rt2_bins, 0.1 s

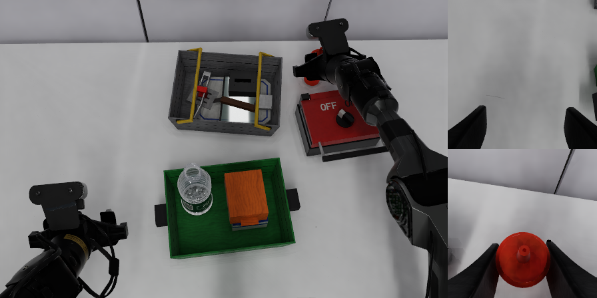R 624 -178 78, 69 14 -71, 20 -98 0, 35. L 254 247 149, 61 5 -79, 10 -100 1, 59. Camera 17 24 924, 43 0 -90, 0 -100 0

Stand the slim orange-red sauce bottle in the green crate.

0 128 128 131 128 128 128 187 128 128 128 128 128 128 102
